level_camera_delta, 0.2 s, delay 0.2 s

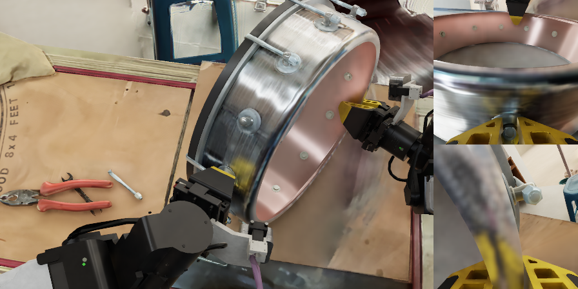R 213 786 511, -73 7 68, 59 54 59, 15. L -4 628 289, 49 39 78, -15 92 -37, 11. Camera 888, -2 87 49, 100 3 0

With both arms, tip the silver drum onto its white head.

R515459490490504487485 L489470518489506485489
